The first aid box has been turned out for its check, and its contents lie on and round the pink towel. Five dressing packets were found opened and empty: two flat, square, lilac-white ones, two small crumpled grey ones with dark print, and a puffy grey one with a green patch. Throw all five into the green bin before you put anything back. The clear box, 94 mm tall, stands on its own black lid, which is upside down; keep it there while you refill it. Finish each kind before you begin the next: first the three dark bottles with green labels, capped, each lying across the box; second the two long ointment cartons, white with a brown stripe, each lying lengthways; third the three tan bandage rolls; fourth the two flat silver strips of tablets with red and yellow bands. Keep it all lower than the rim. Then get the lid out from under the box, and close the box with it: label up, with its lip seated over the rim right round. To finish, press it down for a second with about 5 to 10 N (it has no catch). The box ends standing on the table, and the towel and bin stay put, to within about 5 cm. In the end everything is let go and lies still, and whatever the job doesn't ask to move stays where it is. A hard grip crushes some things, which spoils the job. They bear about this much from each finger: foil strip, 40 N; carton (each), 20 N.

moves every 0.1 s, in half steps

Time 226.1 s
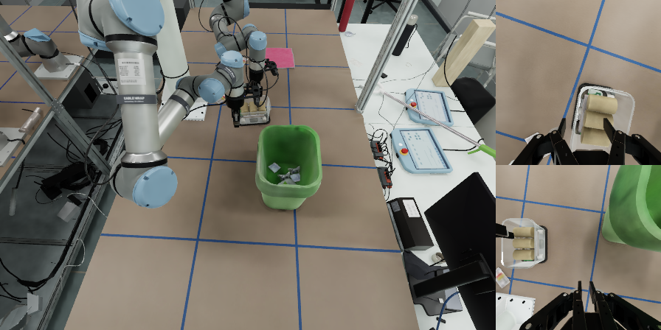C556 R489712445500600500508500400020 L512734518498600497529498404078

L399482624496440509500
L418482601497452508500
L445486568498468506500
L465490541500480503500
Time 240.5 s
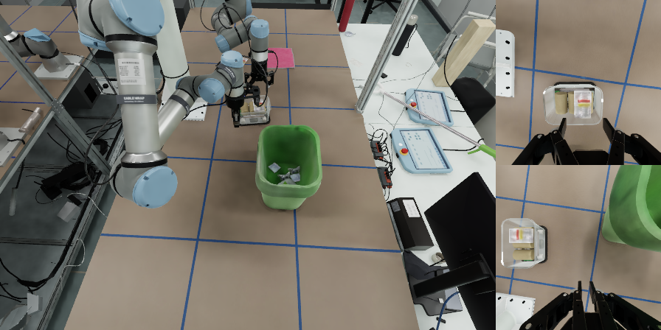C556 R489712445500600500508500400020 L517719506501599490600499508076

L502490497
L502492497
L502494497
L501496498
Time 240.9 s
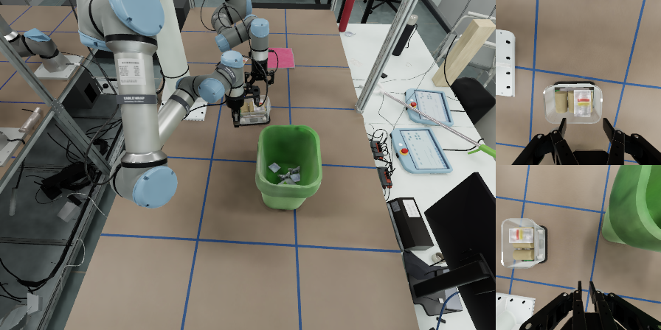C556 R489712445500600500508500400020 L517718506501599489600499508076

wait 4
L500510507
L500528530502504501500
L501554566503508500500
L501588613503514500500
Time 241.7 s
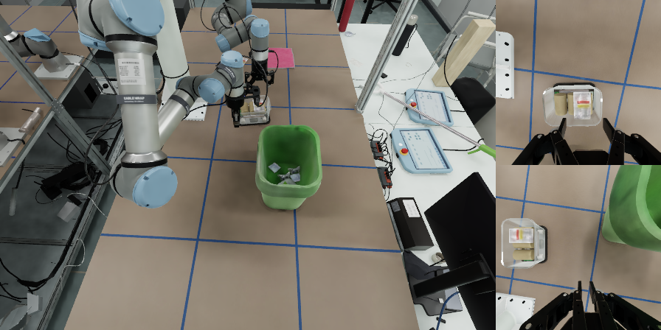C556 R489712445500600500508500400020 L517720509501599490600499506076

L500616662506518499500
L496636708506522499500
L495610675506518499500
L487614707506522499500
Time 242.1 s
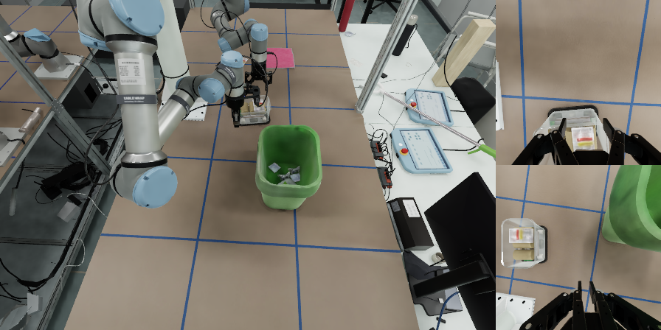C556 R489712445500600500508500400020 L517735529501600492600499498076

L479612738506524499500
L480588696504520498500
L471588732504524498500
L459580761506526499500
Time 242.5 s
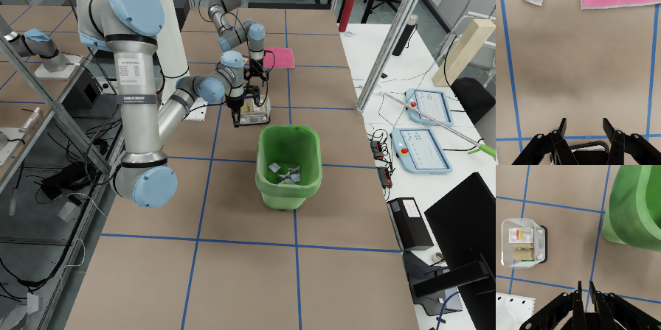C556 R489712445500600500508500400020 L515746554501600493599499489076

L467560714506522499500
L455552743506526499500
L445536757506528499500
L454524707506522499500
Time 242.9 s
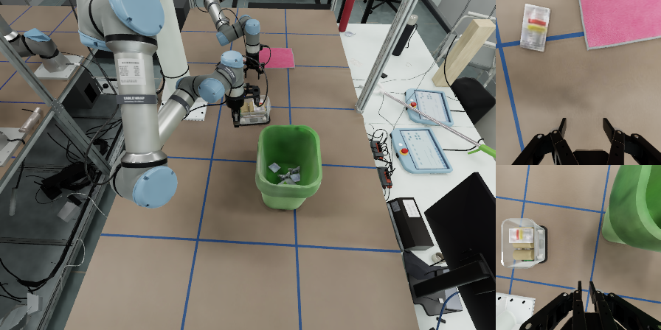C556 R489712445500600500508500400020 L510753583500600495598499478076

L445512723506524499500
L437498727506524499500
L431486735506526499500
L429474728506526499500
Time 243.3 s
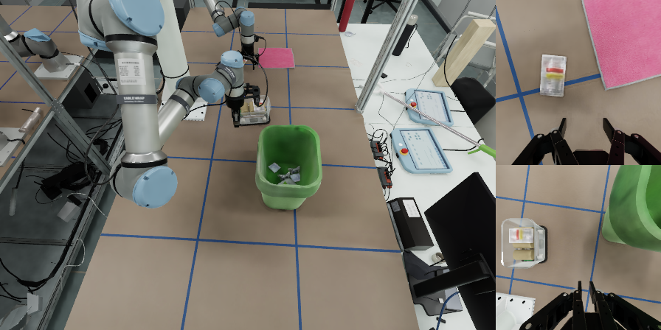C556 R489712445500600500508500400020 L503754610500600498595499468076

L432466703506524499500
L442464666504520501500
L455470621503514500500
L472478579503510500500
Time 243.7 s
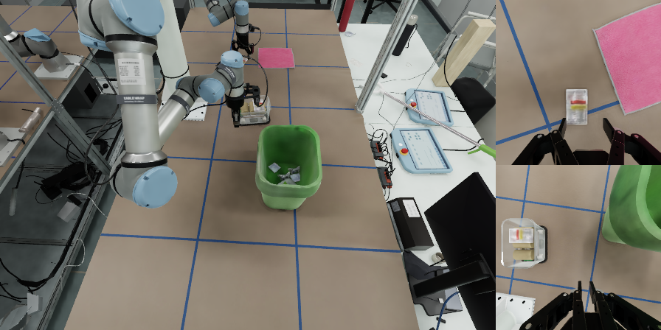C556 R489712445500600500508500400020 L496750631500600499592499460076

L481488546
L491494526
L495498514
L497500508
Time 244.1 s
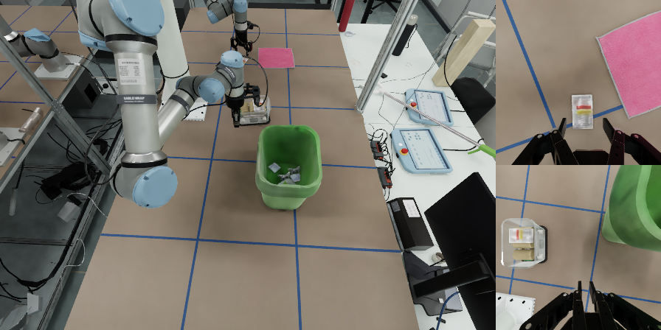C556 R489712445500600500508500400020 L494749635501600500591499459076

L498500503
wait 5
L500512500
L500524500
L501536498
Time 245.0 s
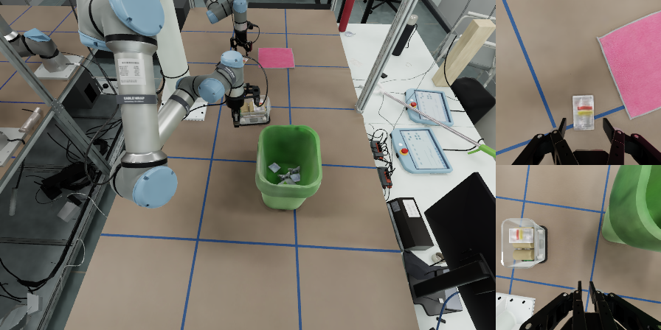C556 R489712445500600500508500400020 L494750635501600500591500458076

L501544496500498500500
L501548496
L501548496
L501538496
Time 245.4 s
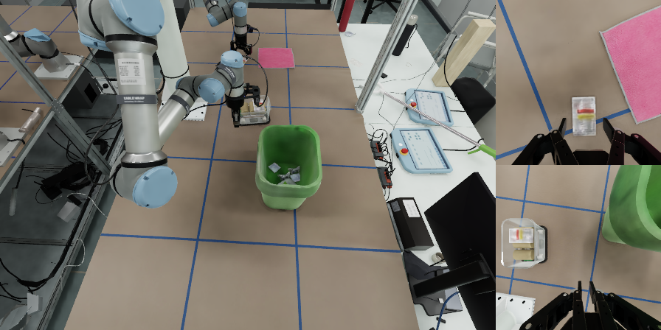C556 R489712445500600500508500400020 L494755635501600500591500459076

L501534496
L500528497
L501524498
L501520498
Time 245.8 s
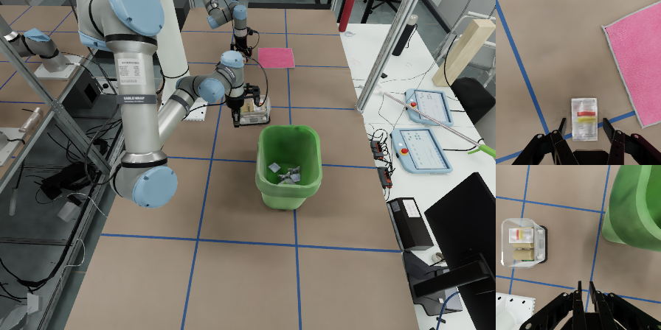C556 R489712445500600500508500400020 L494758635501600500591500459076

L501516498
L501512498
L501508498500498500500
L501506498500496500500
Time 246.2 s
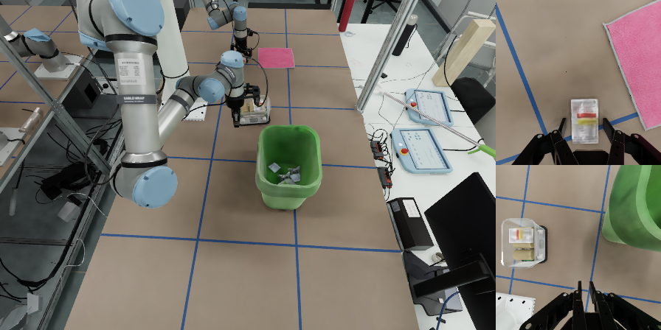C556 R489712445500600500508500400020 L494760635501600500591500459076

L501504498500496500478
L501502498500496500478
L501502498500498500478
hold
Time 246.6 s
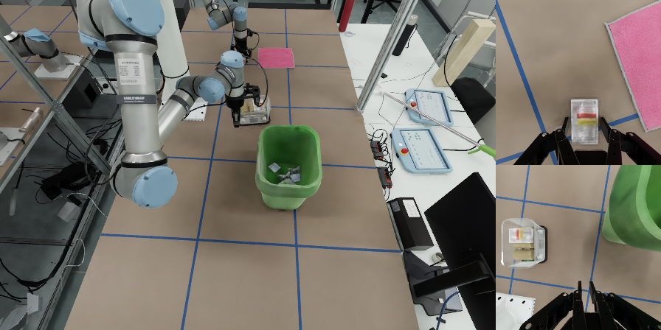C556 R489712445500600500508500400020 L494760635500600500592500461061

L501500498500500500487
hold
L499494504
L499494504
L499494504
L499494504
L499496504
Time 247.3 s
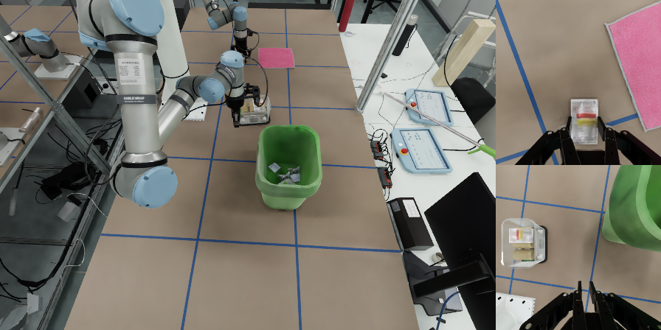C556 R489712445500600500508500400020 L494760635501600500592500461055

L499496504
L500486503
L499476502
L500466500
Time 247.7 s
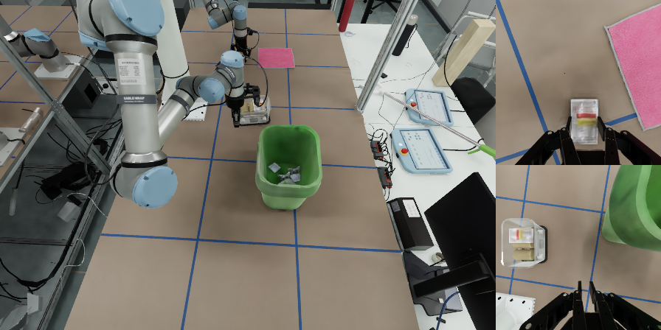C556 R489712445500600500508500400020 L494758635501600500592500461055

L500458500
L500454500
L501454498
L500466497
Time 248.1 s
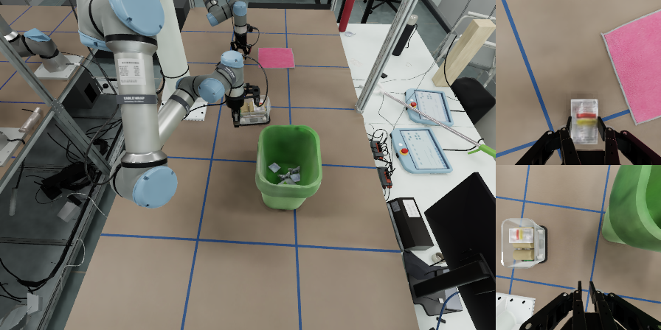C556 R489712445500600500508500400020 L494753635501600500592500460055

L500478497
L500488497
L500494500
hold
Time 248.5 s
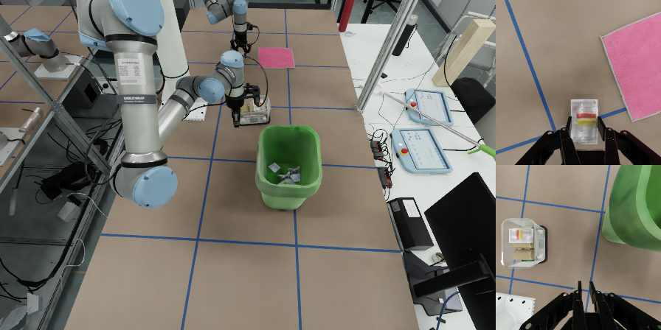C556 R489712445500600500508500400020 L494751635501600500592500460055

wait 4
L504504491
L513508465500496500500
L529512427500492500500
L546516380500486500500
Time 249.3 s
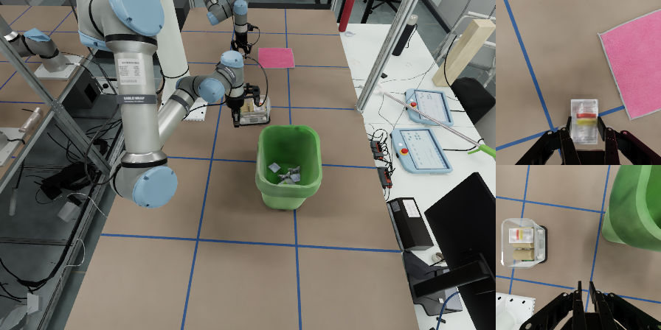C556 R489712445500600500508500400020 L495751632500600500592500462055

L563512330500482500500
L576502285500478500500
L583484246500474500500
L565480294500478500500
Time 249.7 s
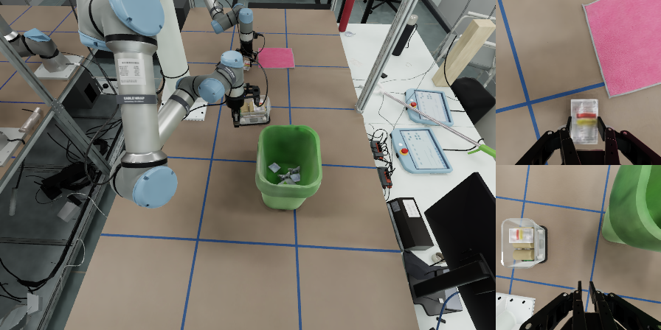C556 R489712445500600500508500400020 L503752609500600500595500470055

L566460275500476500500
L564438261500476500500
L550446308500480500500
L548424290500480500500
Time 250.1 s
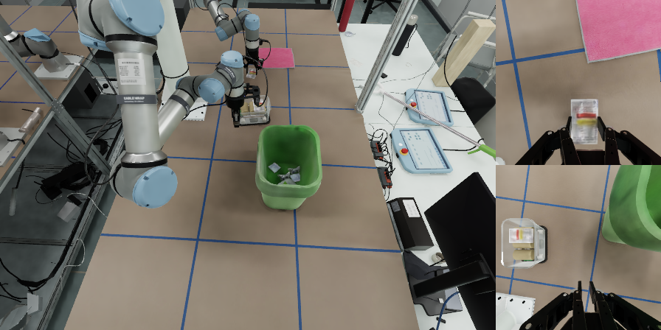C556 R489712445500600500508500400020 L511747582500600500598500479055

L545406284500478500500
L541388276500478500500
L531406324500482500500
L524402339500484500500
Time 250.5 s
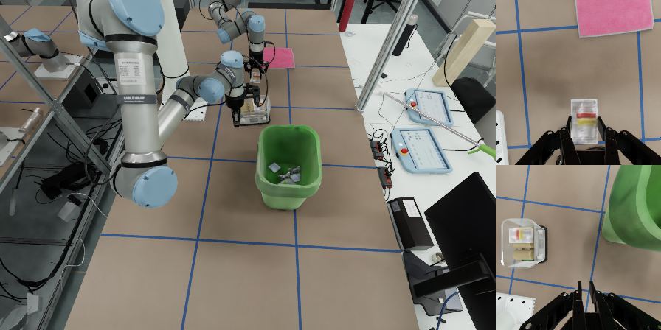C556 R489712445500600500508500400020 L515736558500600500599500487055

L517410366500486500500
L513426395500488500500
L507446426500492500500
L506466455
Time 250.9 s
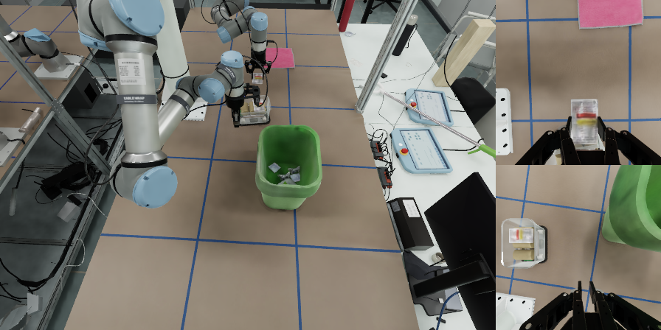C556 R489712445500600500508500400020 L517727545500600501600500492055

L503482475
L502492487
L500496493
L501498496
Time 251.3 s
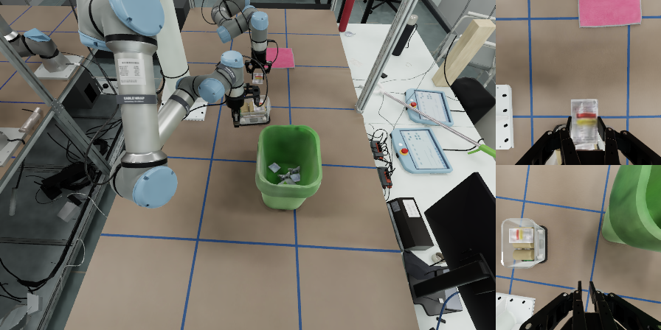C556 R489712445500600500508500400020 L517725543500600501600500493055

hold
hold
hold
L487512453500494500500
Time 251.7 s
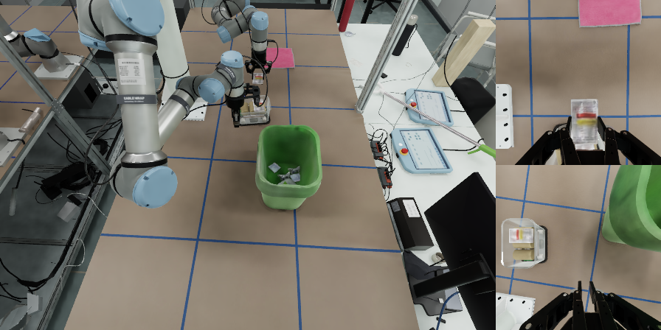C556 R489712445500600500508500400020 L517725542500600501600500493055

L450534349500484500500
L406548247498472499500
L409544266498476499500
L401534273498476499500
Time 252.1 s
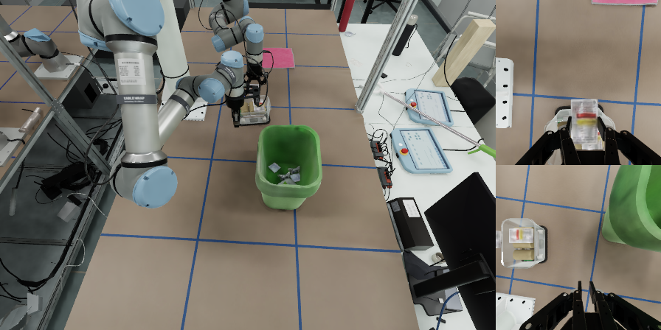C556 R489712445500600500508500400020 L510730520501600501600499501055

L428520345499484502500
L451512402499490502500
L470506446
L485504474
